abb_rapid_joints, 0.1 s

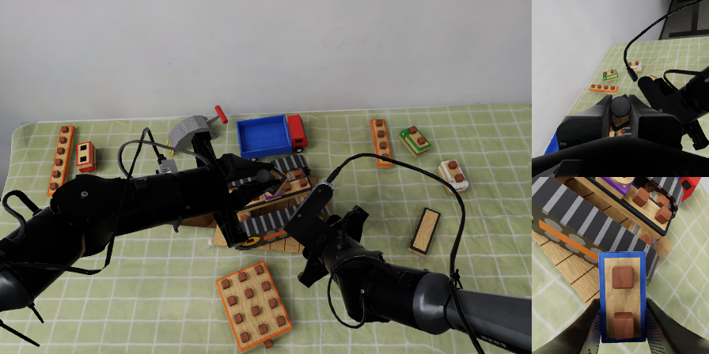R joints 54 93 -45 -65 31 60, 288 -64 95, 62 12 -78, 65 -64 42, 31. L joints -24 74 -52 -78 34 -73, 285 22 284, 44 -81 -39, -89 -35 -29, 16. Camera 13 -3 711, 54 5 -84, 1 -100 -5
T_ROB_R: MoveAbsJ [53.9,93.3,-44.9,-64.7,30.7,59.7], vmax, fine, tool0;
T_ROB_R: g_MoveTo 31.2;
T_ROB_L: MoveAbsJ [-24.2,73.7,-51.9,-77.7,33.8,-72.9], vmax, fine, tool0;
T_ROB_L: g_MoveTo 15.8;

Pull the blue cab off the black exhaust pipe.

T_ROB_R: MoveAbsJ [54.5,92.6,-45.8,-65.6,30.0,60.1], vmax, fine, tool0;
T_ROB_R: g_MoveTo 17.3;
T_ROB_L: MoveAbsJ [-24.0,74.9,-51.3,-76.5,33.2,-73.4], vmax, fine, tool0;
T_ROB_L: g_MoveTo 0.0;
